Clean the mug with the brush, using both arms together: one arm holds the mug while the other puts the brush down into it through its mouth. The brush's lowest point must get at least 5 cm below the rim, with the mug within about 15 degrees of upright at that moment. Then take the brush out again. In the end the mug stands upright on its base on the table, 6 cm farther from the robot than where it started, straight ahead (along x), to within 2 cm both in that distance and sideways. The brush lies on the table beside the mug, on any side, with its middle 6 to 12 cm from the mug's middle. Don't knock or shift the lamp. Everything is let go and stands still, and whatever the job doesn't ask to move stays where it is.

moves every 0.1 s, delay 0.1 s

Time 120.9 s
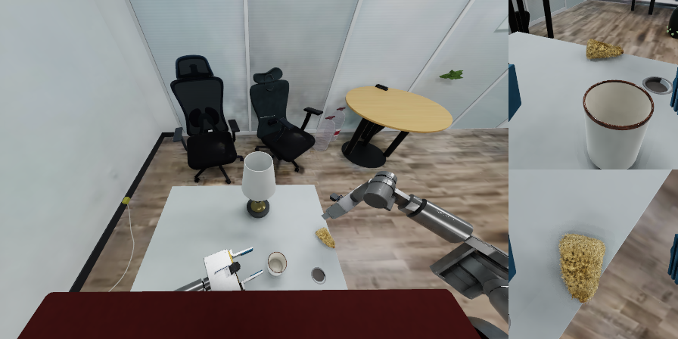C548 R580667335489598518584500554075e628601272 L498667288588522542543500410074e383627220 E500547

R500518500e501518499 L500518500e500518500
R500518500e501518499 L500518500e500518500
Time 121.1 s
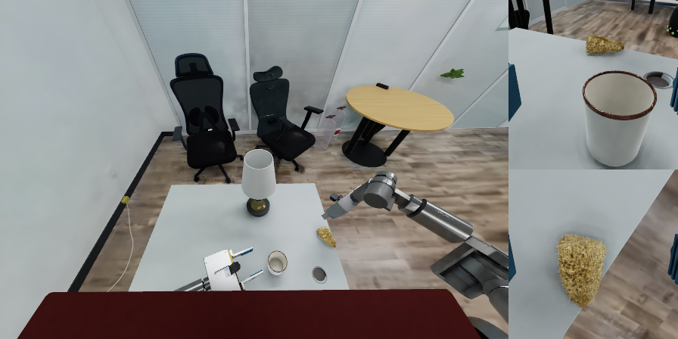C548 R580667335489598518584500554075e628601272 L498667288588522542543500410074e383627220 E500547

R500513500e501512499 L500513500e500512500
R500506500e501505499 L500506500e500506500
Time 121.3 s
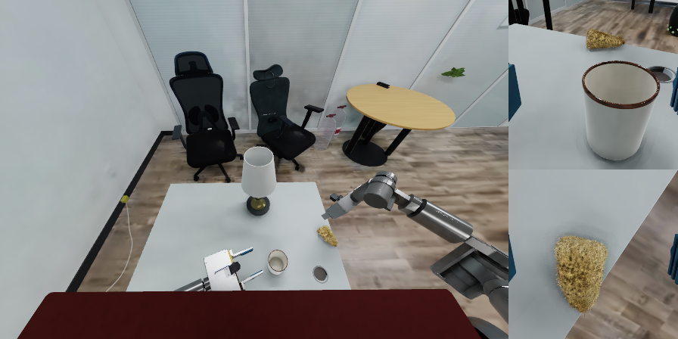C548 R580667335489598518584500554075e628601272 L498667288588522542543500410074e383627220 E500547

R500503500e502503500 L500503500e499504500
R500503500e502503500 L500503500e499505500
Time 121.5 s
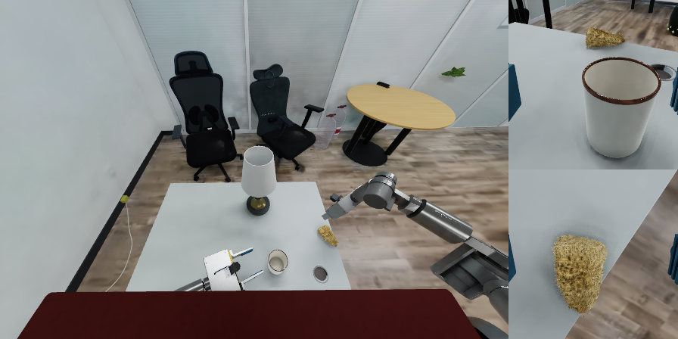C548 R581668335489598518584500554075e628602272 L498668288588522542543500410074e383627220 E500547

R500503500e502504500 L500503500e499505499
R500503500e501504500 L500504500e500504499
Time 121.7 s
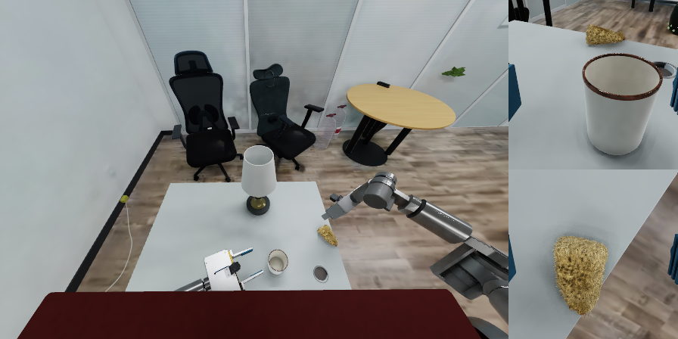C548 R580667335489598518584500554075e628601272 L498668288588522542543500410074e383627220 E500547

R500503500e501503499 L500503500e500503500
R500503500e502503500 L500503500e499504500
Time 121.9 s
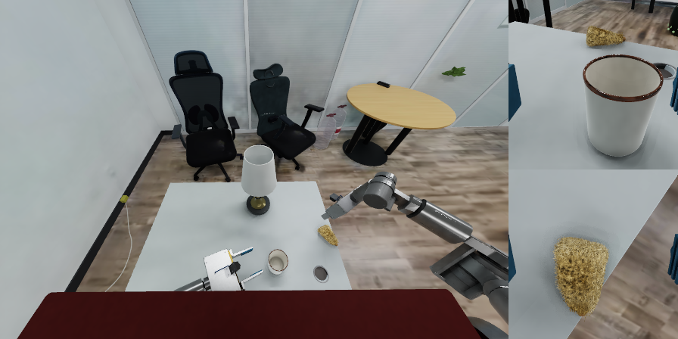C548 R580667335489598518584500554075e628601272 L498667288588522542543500410074e383627220 E500547

R500503500e502503500 L500503500e499505500
R500503500e502504500 L500503500e499506499
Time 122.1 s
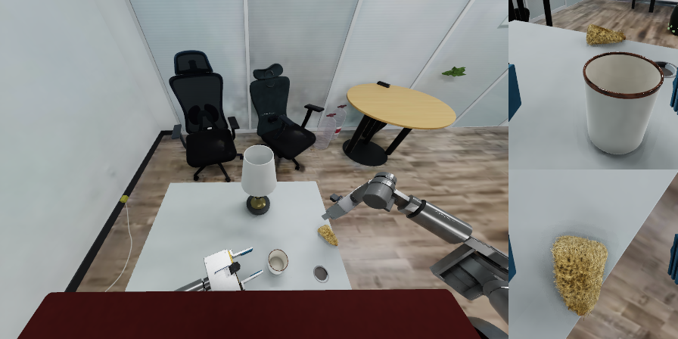C548 R580668335489598518584500554075e628602272 L498668288588522542543500410074e383627220 E500547

R500504501e501504500 L500503500e500505499
R500503500e501503500 L500503500e499504500
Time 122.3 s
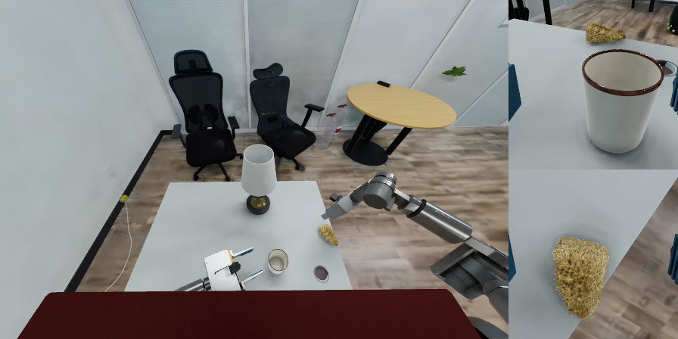C548 R580667335489598518584500554075e628601272 L498667288588522542543500410074e383627220 E500547

R500503500e502503500 L500503500e499505500
R500503500e502504500 L500503500e499505499
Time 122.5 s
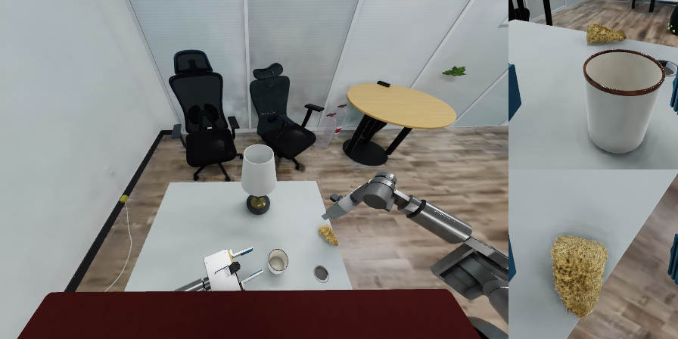C548 R580668335489598518584500554075e628601272 L498668288588522542543500410074e383627220 E500547

R500503501e501504500 L500504500e500504499
R500503500e501503499 L500503500e500503500
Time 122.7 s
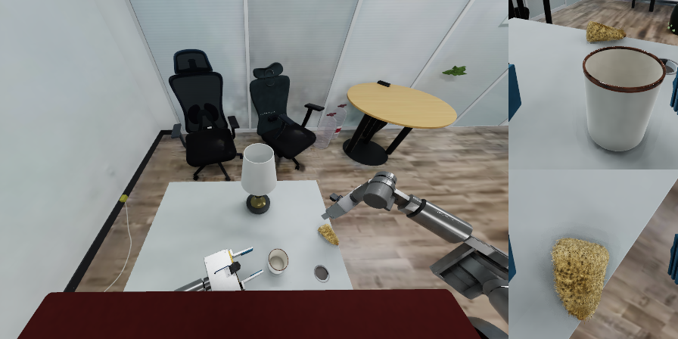C548 R580667335489598518584500554075e628601272 L498667289588522542543500410074e383627220 E500547

R501502500e502502499 L500502500e499503500
Re502501500 Le499503500
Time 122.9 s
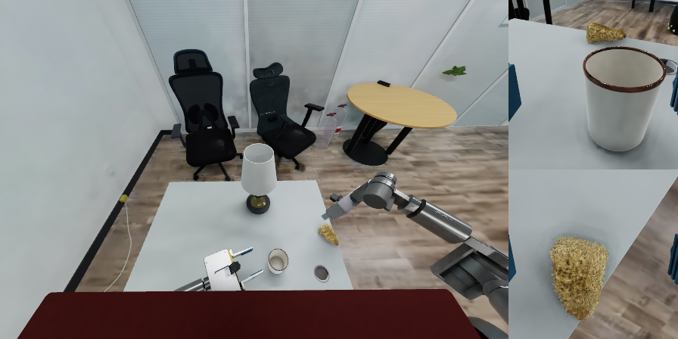C548 R581668335489598518584500554075e628602272 L498667289588522542543500410074e383627220 E500547

Re502501500 Le499503499
Re502501500 Le499503499
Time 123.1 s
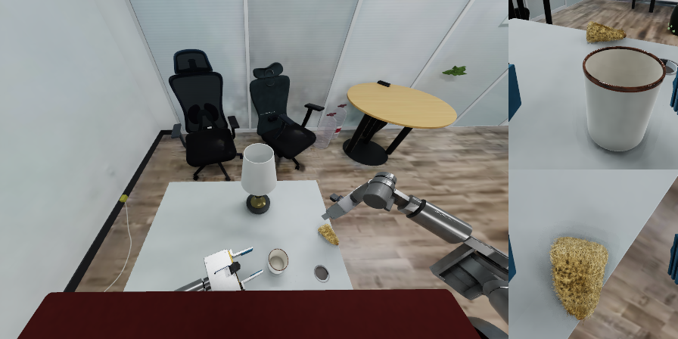C548 R581668335489598518584500554075e628602272 L498667288588522542543500410074e383627220 E500547

Re502501500 Le499503499
hold
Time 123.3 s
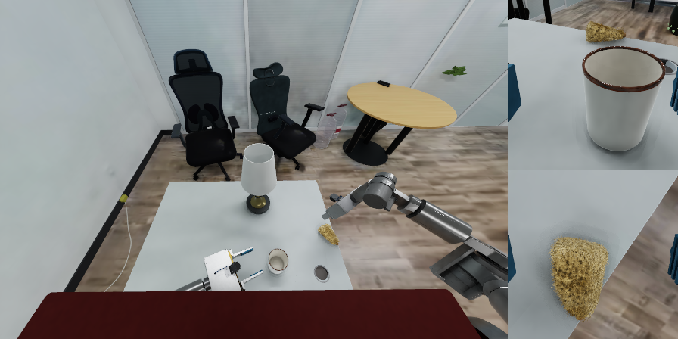C548 R581668335489598518584500554075e628602272 L498668288588522542543500410074e383627220 E500547

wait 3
R500506497 L502509498499500502500
R500510493 L504517496499500503500
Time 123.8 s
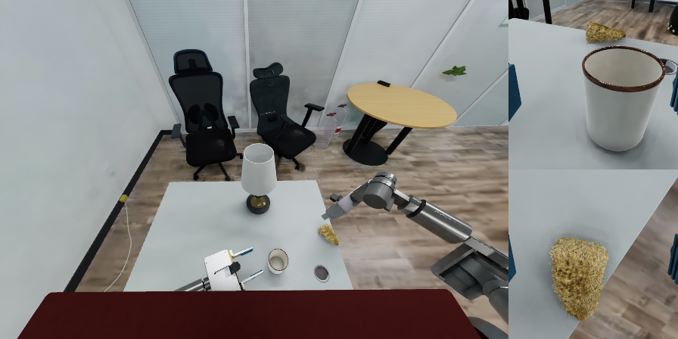C548 R580668335489598518584500554075e628602272 L498668288588523542543500410074e383627220 E500547

R502516489500501500500 L506528494498500504500
R503522486e513495490 L508537492497500505500
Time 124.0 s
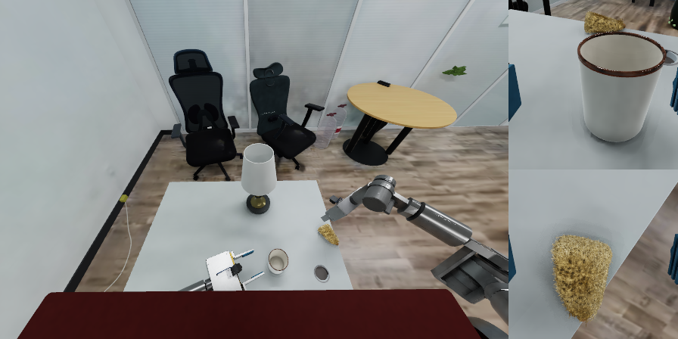C548 R580670333489598518584500554075e629602270 L499673287587526541543500410074e386628219 E500547

R502524486500501501500e514492492 L511536494498500505500
R503522488500501500500 L514534496498500505500
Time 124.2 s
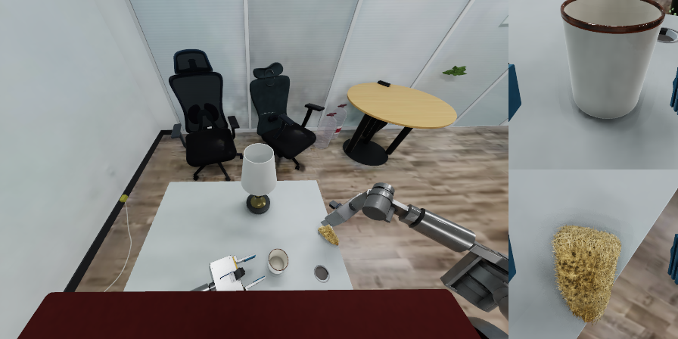C548 R581675330489598518585500553075e631602268 L501681285586530541543499410074e390629219 E500547

R502522491 L518526502499500503500
R500522494500501500500 L522520507499500502500
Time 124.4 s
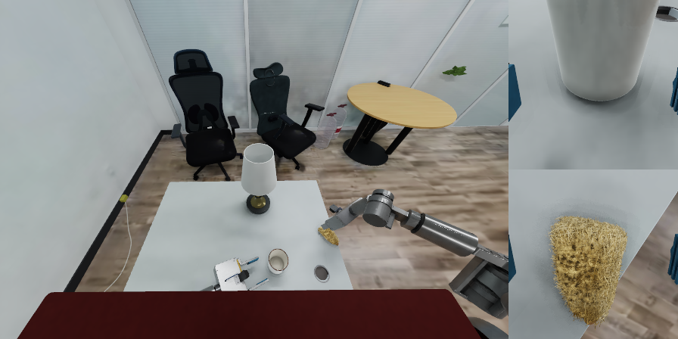C548 R582680328489598518585500552075e632602266 L505688285585533540543500410074e395630220 E500547

R499519498e503496503 L521513509
R499515501e503492508 L519508509
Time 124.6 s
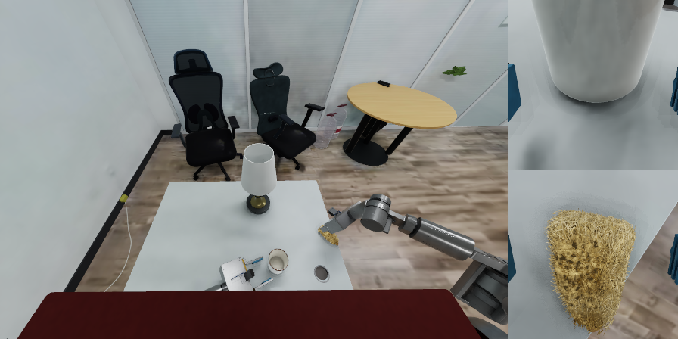C548 R581684327489598518585500552075e632602266 L509692286585535540542500409074e400631222 E500547

R501510502 L513505507
R499505502 L508503504
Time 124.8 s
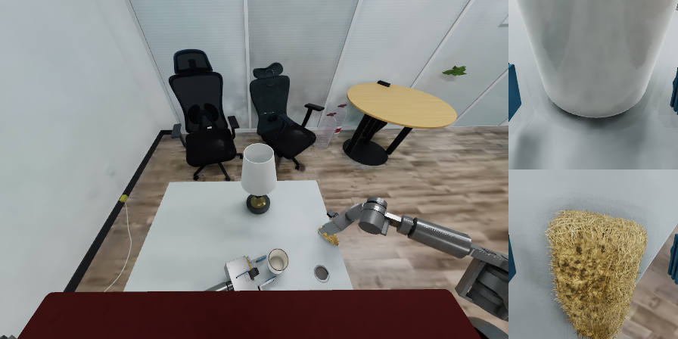C548 R581687327489598518585500552075e632601267 L513693288585535540543500410074e404631224 E500547

R499503501 L504501502
Re502496503
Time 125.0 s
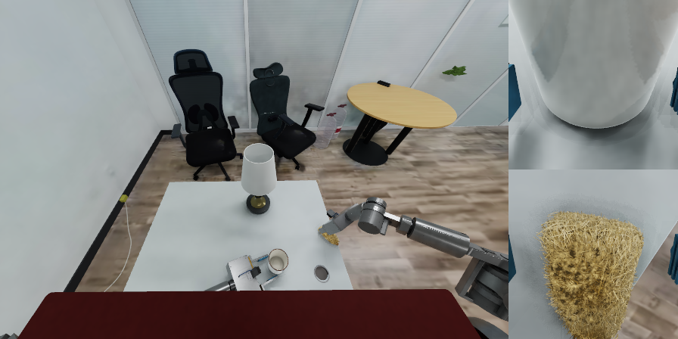C548 R581688328489598518586500552075e632601267 L514694289585535540543500410074e406631225 E500547

Re503496502
hold
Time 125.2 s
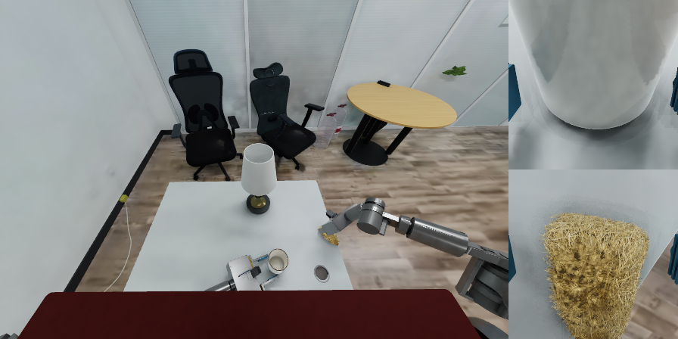C548 R581688328489598518585500552075e632600268 L514694289585535540543500410074e406631225 E500547

hold
hold
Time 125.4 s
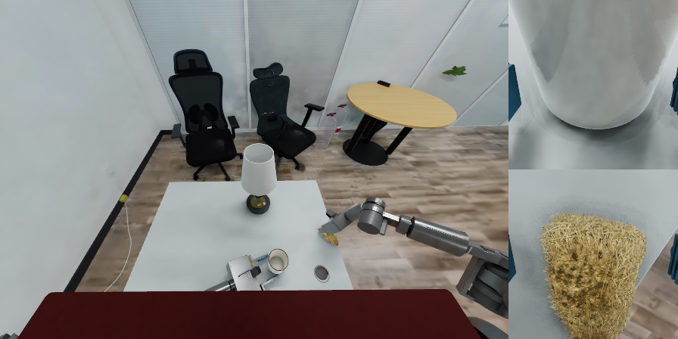C548 R581688328489598518585500552075e632600268 L514694289585535540543500410074e406631225 E500547

R500505501 L504502501
R500508502 L508502503
R500511502 L511501505501499499500
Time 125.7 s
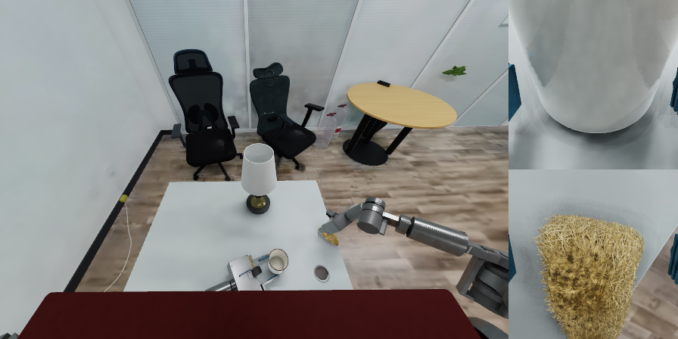C548 R581689328489598518586500552075e632600268 L515694289585535540543500410074e408631226 E500547

R498513502e499496507 L511501506
R499512502e499494509 L511500505
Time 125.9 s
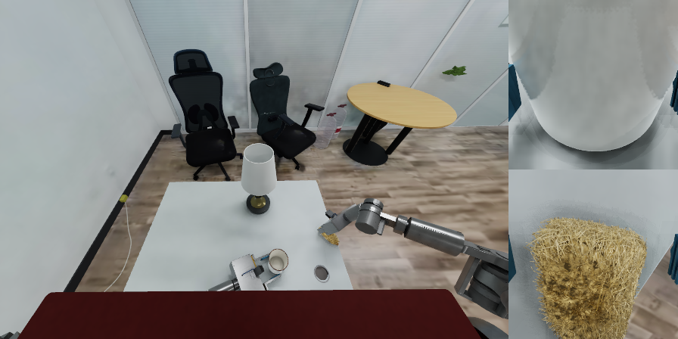C548 R580692328489598518586500552075e631600269 L518694290585534541543500410074e410631226 E500547

R500510504 L510500505
R500508503 L508500504
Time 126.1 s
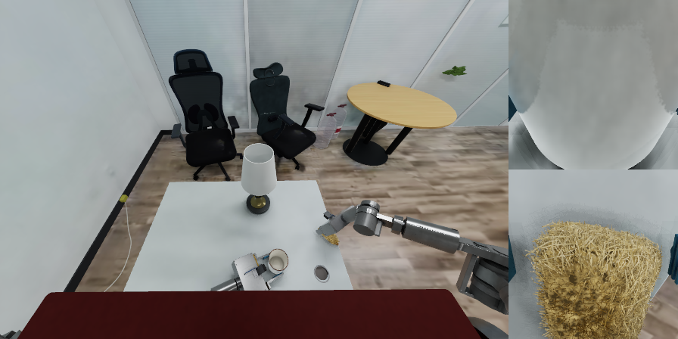C548 R580694329489598518585500552075e631600270 L520694291585534541543500410074e413631227 E500547

R499506501 L505500503
R499503500500500500460e501495505 L502501501500500500484
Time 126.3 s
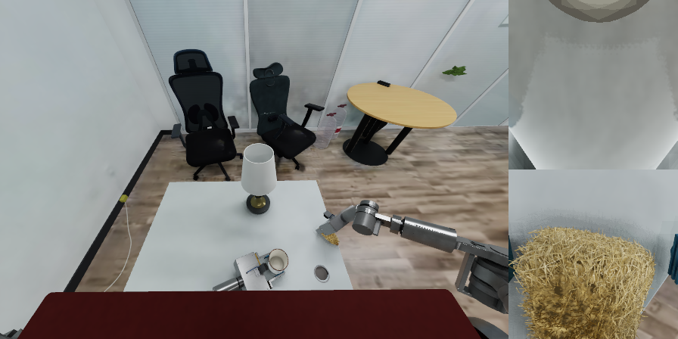C548 R581695330489598518586500552075e630600271 L521694292585534541543500410074e414631228 E500547

R500501500500500500460e502494505 L500501500500500500484
R501501500500500500470 L500501500500500500487
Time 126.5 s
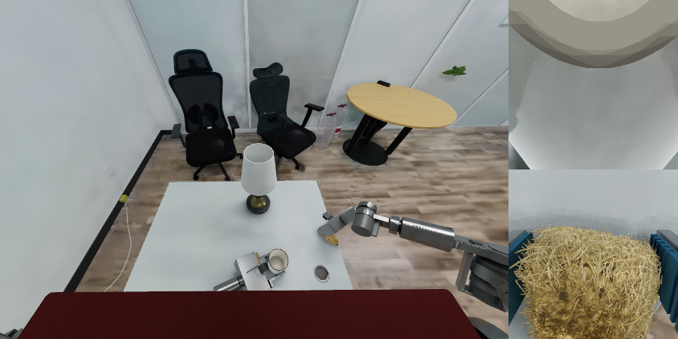C548 R580696329489598518585500552051e630599272 L522694292585534541543500410073e414631229 E500547

R500501500500500500473 L500501500500500500487
R501500500500500500473 L500500500500500500487
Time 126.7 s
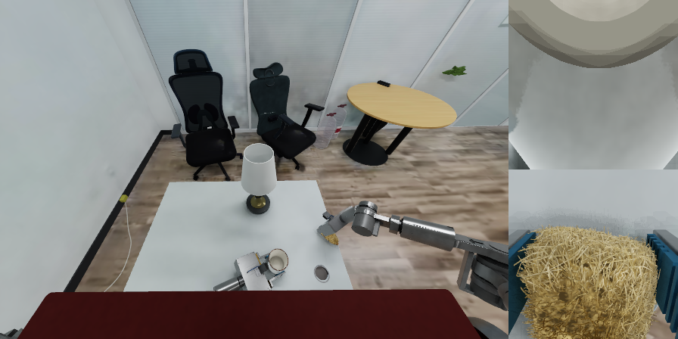C548 R580696329489598518585500552050e630599272 L522694292585534541543500410073e414631229 E500547

R500500500500500500473
hold
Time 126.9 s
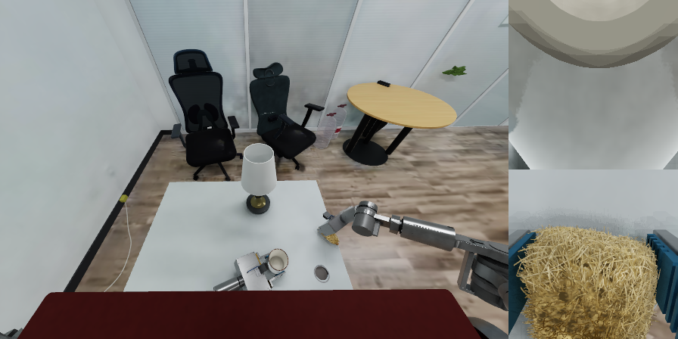C548 R580696329489598518586500552050e630599272 L522694292585534541543500410073e414631229 E500547

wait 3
R500491500502499501490 L500497502
R500481500503499503490 L500494503
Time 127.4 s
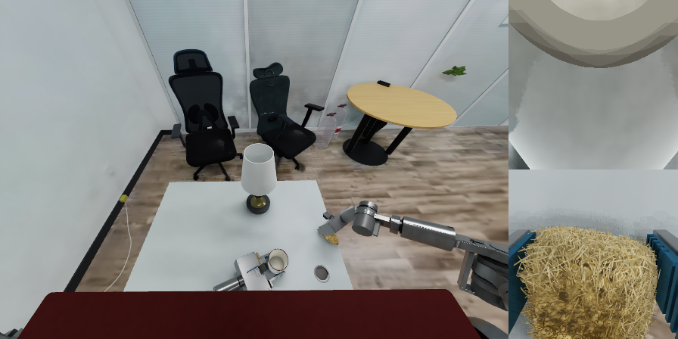C548 R580695329488598518585501552050e631598272 L522694292585534541543500410073e414631229 E500547

R499468500506498506490 L500490505500501501490
R496457499508497508490 L501486508
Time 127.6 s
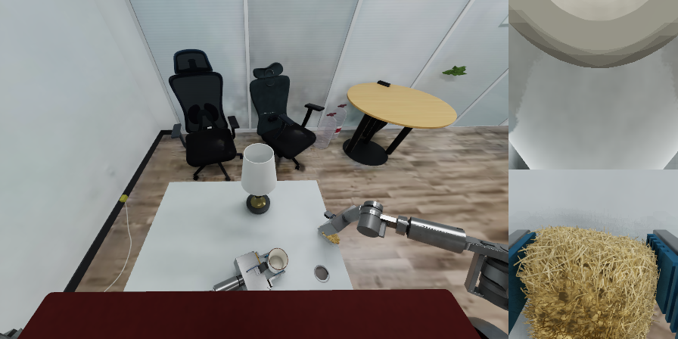C548 R579690329485596521585502553050e634596269 L521693293584535540543500410073e413631229 E500547

R487456496512495512490e529481474 L501489513
R477456493516494516490e529483466 L500493517
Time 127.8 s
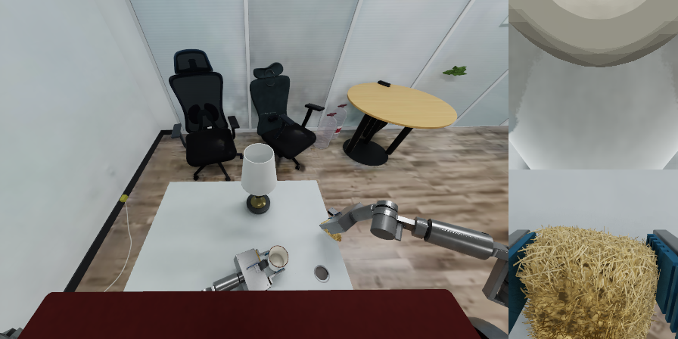C548 R577680329477593528583504556050e640593264 L521690295585536540543500410073e412631230 E500547

R472460489518493517490 L500496520
R470464487518493517490 L501498520
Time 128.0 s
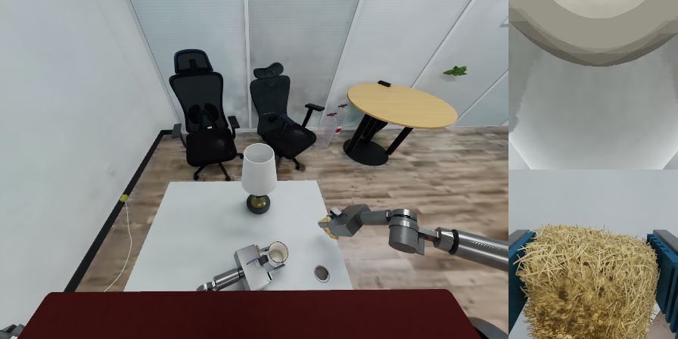C548 R571670327463585538579507561050e646590257 L521689298585536540543500409073e411631233 E500547

R468463486518492518490 L501499519
R468463487518492518490 L501499517
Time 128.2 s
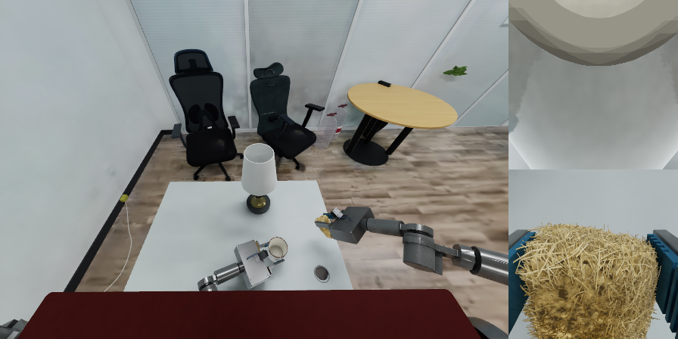C548 R564662325450573547574508566050e649589248 L521689303584536540543500409073e411631237 E500547

R466467485518492518490 L501499511
R463470484518492519490 L500499507
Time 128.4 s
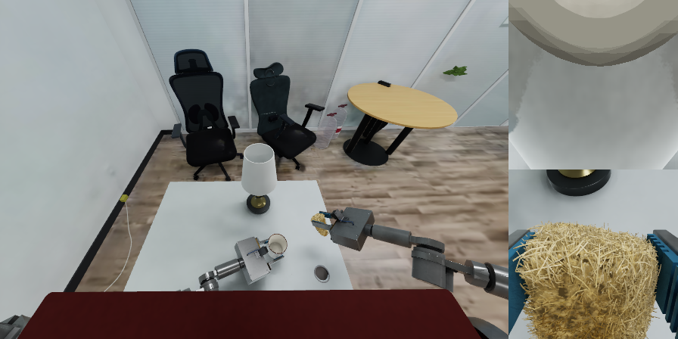C548 R557653322438558553569509572050e650591240 L521689306584536540543501410073e412631240 E500547

R458476481518492519490 L500500503
R454481481518493519490
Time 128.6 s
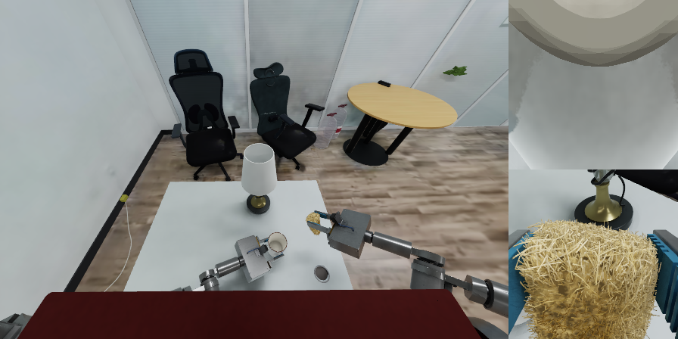C548 R549647319428541555563508577050e647597232 L521689307585536540543501410073e412631241 E500547

R450490479516493518490
R448495479516493518490
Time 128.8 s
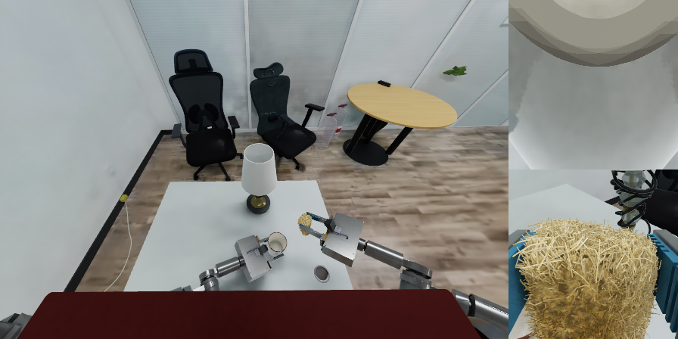C548 R539644315420523556558505581050e640605226 L521689307585536540543501409073e412631241 E500547

R452497481514494516490e449539485
R457498483512495513490e448534488
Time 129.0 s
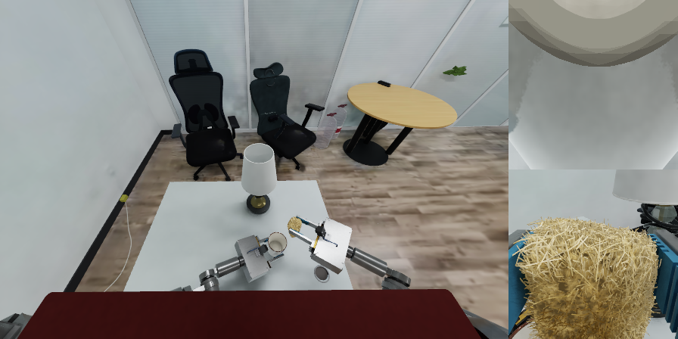C548 R529643311416507553554502584050e631613223 L521689307585535540543501409073e412631241 E500547

R471500488509497508490
R482499493505498506490
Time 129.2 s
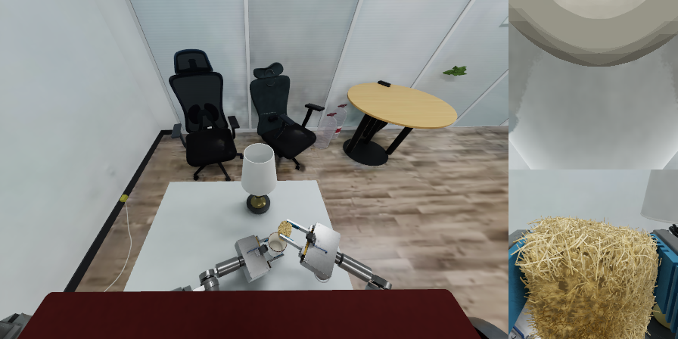C548 R521643307414496550550500586050e621619221 L521689307585535540543501409073e412631241 E500547

R492500498502499503490
R498499500e494503497
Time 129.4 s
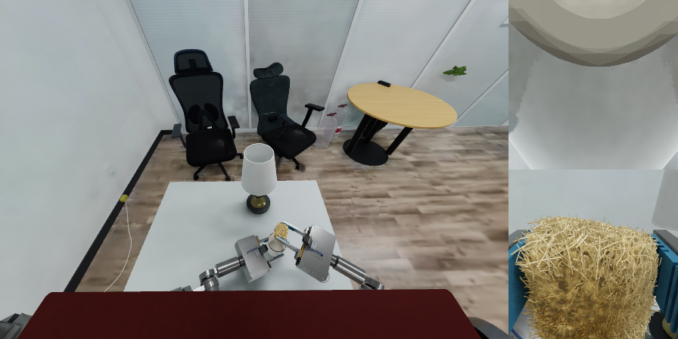C548 R518643306413491549550499587050e618621221 L521689307585535540543501409073e412631241 E500547

Re496502496
hold
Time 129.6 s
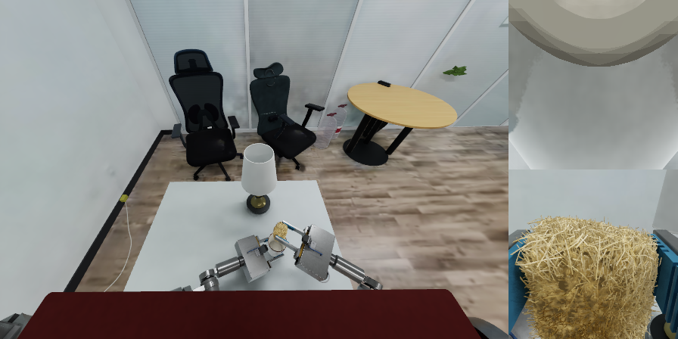C548 R518642307413491549550499587050e617621221 L521689307585535540543501409073e412631241 E500547

hold
hold
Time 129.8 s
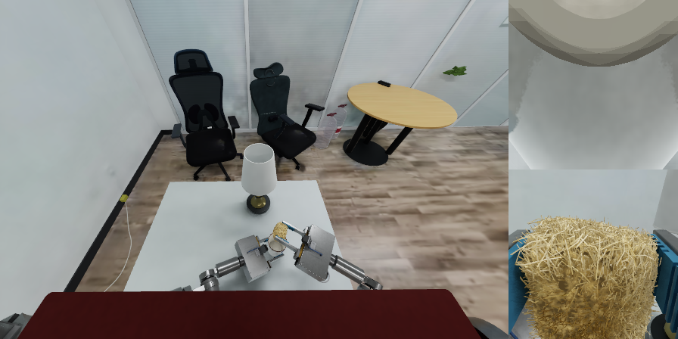C548 R518642306413491549550499587050e616621220 L521689307585535540543501409073e412631241 E500547

R500507500
R500513500
R500521500
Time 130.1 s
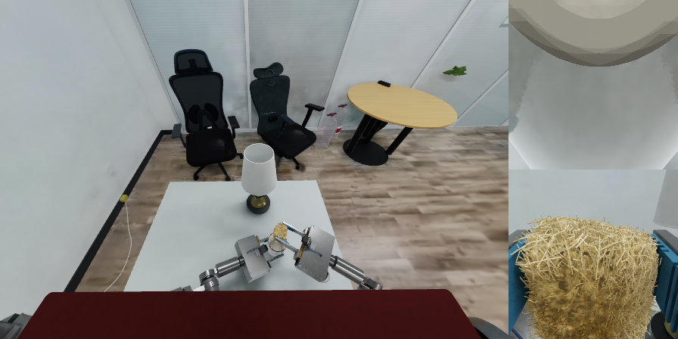C548 R518644306413491549550499587050e616622221 L521689307585535540543501410072e412631241 E500547

R499527500e479509501
R499528500e476510501
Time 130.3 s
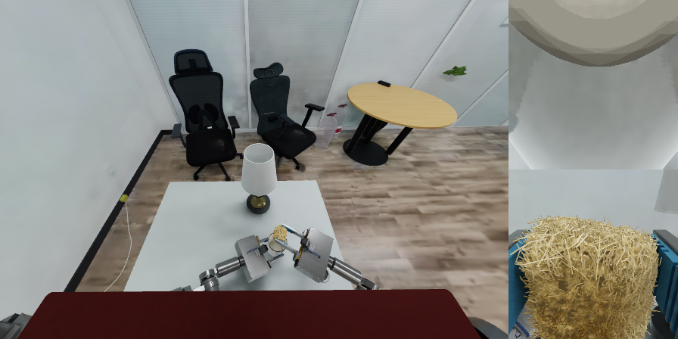C548 R518650306413491549550499587050e613623221 L521689307585535540543501410072e412631241 E500547

R499528500
R499522500
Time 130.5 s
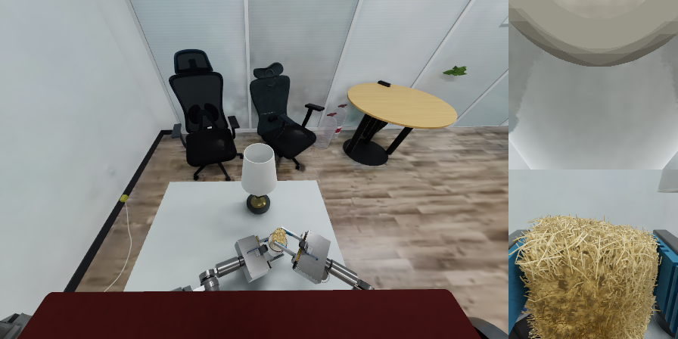C548 R518656306413491549549499587050e608625222 L521689307585535540543501410072e412631241 E500547

R499517500
R499515500e482506502
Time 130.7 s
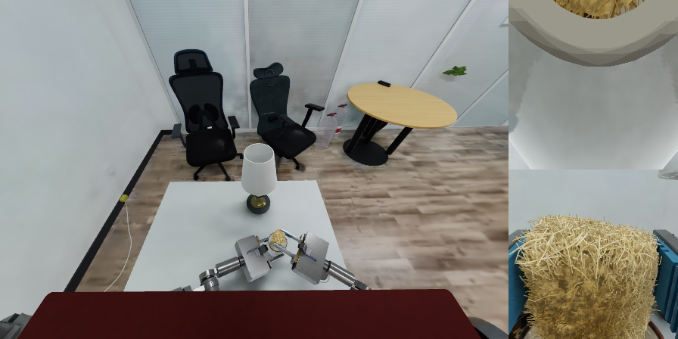C548 R518660306413491549550499587050e605626224 L521689307585535540543501410072e412631241 E500547

R499513500e481505501
R499509500
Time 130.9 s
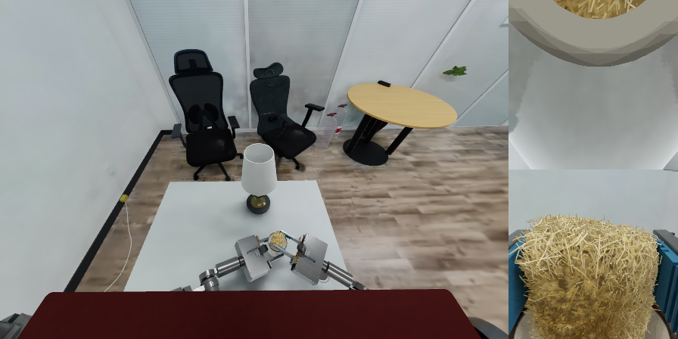C548 R518663306413491549550499587050e602627224 L521689307585535540543501410072e412631241 E500547

R499505500
R500503500
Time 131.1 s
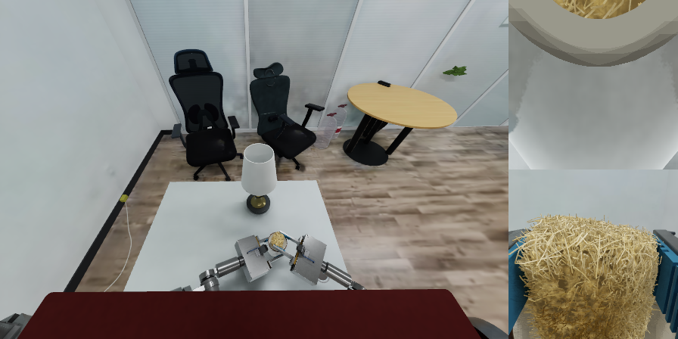C548 R518665306413491549549499587050e600627225 L521689307585535540543501410072e412631241 E500547

hold
hold
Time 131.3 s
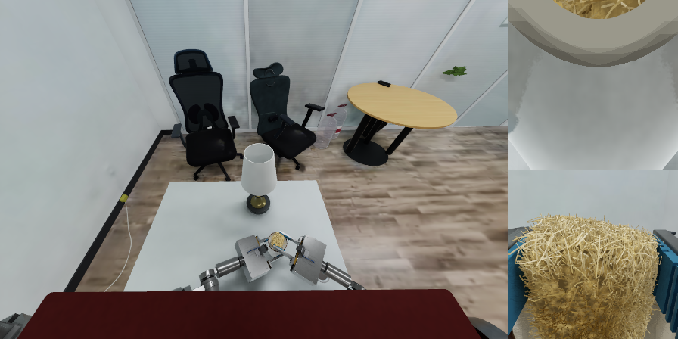C548 R518665306413491549549499587050e600628225 L521689307585535540543501410072e412631241 E500547

hold
R500492500
R500483500
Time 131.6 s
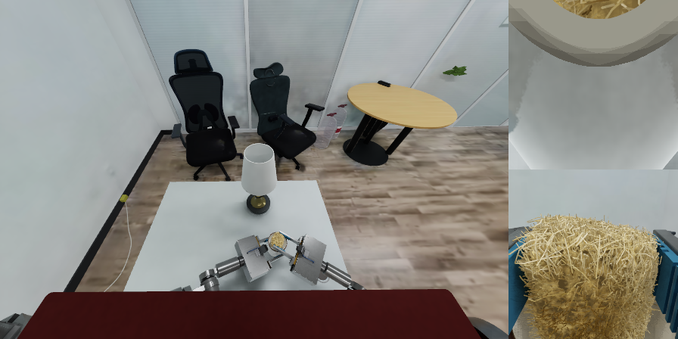C548 R517665306413491549549499587050e600627225 L521689307585535540543501410072e412631241 E500547

R500472500499499500490
R500465499
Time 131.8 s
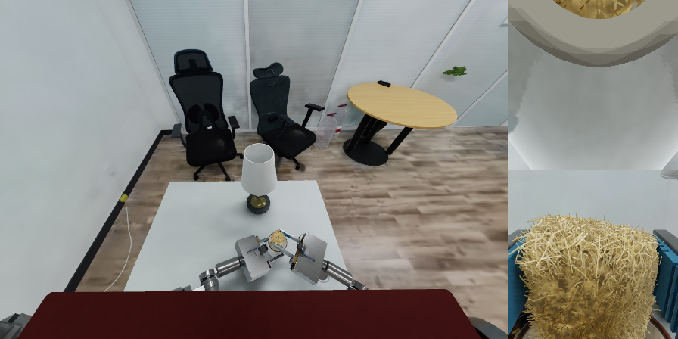C548 R517659307413490549549500587050e603627223 L521689307585535540543501410072e412631241 E500547

R501463499e511494480
R501463500e509494482
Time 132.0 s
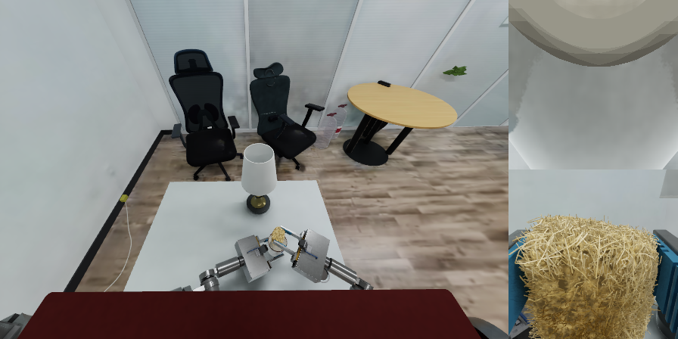C548 R517651306413490548548500588050e606625219 L521689307585535540543501410072e412631241 E500547

R508480513492506494490
R515498524484511490490
